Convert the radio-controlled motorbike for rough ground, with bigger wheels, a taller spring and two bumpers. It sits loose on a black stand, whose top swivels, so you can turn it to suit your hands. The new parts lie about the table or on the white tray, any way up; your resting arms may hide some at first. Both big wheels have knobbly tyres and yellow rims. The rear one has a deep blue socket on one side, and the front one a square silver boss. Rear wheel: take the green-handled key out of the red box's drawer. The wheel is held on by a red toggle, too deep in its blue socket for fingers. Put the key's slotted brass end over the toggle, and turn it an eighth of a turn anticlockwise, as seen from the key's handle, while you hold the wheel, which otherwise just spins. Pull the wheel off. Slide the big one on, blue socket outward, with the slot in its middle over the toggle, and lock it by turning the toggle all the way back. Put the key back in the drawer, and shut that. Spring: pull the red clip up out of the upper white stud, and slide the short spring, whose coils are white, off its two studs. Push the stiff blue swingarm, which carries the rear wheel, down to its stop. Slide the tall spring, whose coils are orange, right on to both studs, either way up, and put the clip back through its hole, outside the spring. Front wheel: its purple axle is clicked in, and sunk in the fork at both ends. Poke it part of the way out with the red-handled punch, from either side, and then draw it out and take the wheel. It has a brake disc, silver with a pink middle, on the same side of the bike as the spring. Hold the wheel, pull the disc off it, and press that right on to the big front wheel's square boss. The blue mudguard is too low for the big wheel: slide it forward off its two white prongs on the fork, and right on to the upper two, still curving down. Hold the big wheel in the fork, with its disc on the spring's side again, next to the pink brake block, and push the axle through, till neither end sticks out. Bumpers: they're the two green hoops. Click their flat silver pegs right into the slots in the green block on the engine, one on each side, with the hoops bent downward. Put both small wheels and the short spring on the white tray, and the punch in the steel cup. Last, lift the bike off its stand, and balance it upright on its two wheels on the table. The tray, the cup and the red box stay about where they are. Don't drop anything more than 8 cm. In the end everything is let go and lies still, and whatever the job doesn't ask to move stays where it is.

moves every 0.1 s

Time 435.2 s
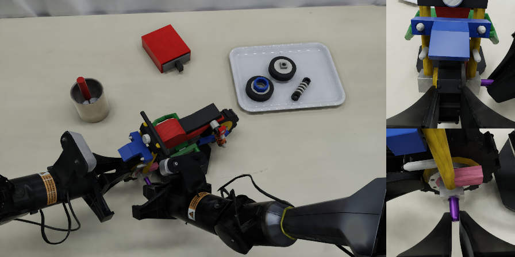C563 R479668306434562543575549544007 L470663314572551546554501416021

R496499509
R497499507
R498499504
R499499503
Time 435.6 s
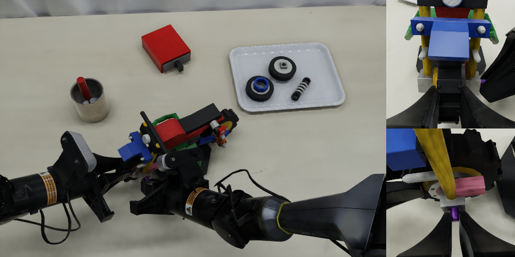C563 R478668308434561543575549545007 L470663314572551546554501416021

R499499502
R499499502
R499499502
R500498502
R500498502
R500499502
R500499502
R500499502
R500499502
R499498502
R500499501
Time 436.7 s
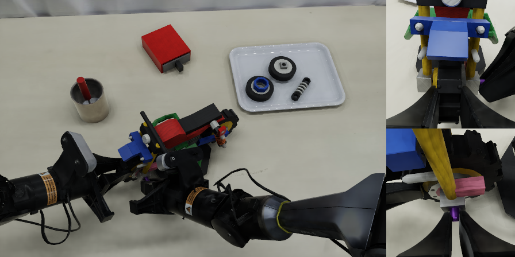C563 R478668308434562543575549544007 L470663314572551546554501416021

R500499501
hold
R500499501499500500514
R500499501499500500510
R500499501500500500507
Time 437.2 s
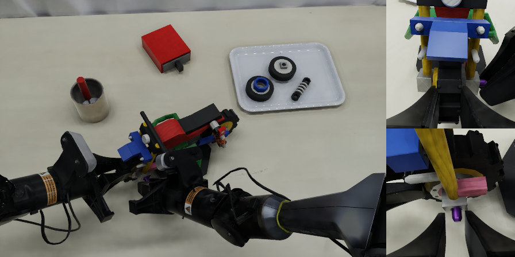C563 R478668308434562542575549545017 L470663314572551546554501416021

R501499502
R501499502
hold
R504497498
R506496495500501501500
R508496493
R507498493
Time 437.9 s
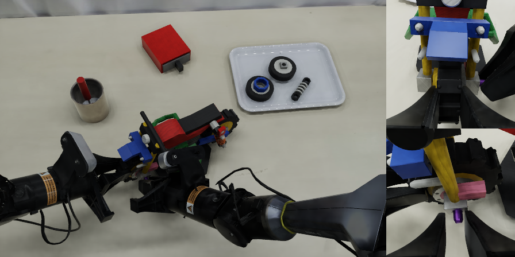C563 R478666308433560544574551544017 L470663314572551546554501416021

R508501490
R509503488500499499500
R510503486
R510505483
